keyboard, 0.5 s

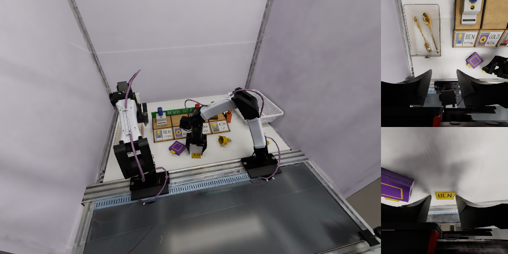R 31 737 581, -2 100 -3, 100 2 -5, 70. L -271 529 599, -11 82 57, 98 -1 20, 70. Camera 756, 0 68 74, 100 0 0

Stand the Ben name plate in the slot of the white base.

-
